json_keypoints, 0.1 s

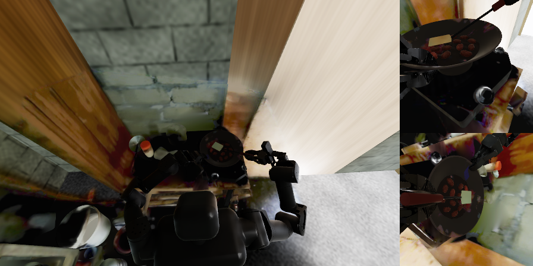R 436 -352 271, 55 61 -57, 75 -66 2, 17. L 488 -81 195, 35 -62 -70, -34 62 -71, 6. Camera -65 -17 1179, 62 -4 -78, -10 -99 -3
{"right": {"points": [369.8, -425.3, 339.6, 422.5, -340.1, 270.9, 450.3, -364.6, 271.8]}, "left": {"points": [446.7, -7.1, 279.2, 484.1, -73.4, 185.6, 492.9, -89.3, 203.9]}}

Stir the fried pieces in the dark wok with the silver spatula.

{"right": {"points": [369.3, -418.9, 361.6, 426.2, -341.0, 289.5, 441.4, -354.0, 290.3]}, "left": {"points": [446.7, -7.1, 279.3, 485.1, -75.1, 187.7, 491.9, -87.5, 201.9]}}
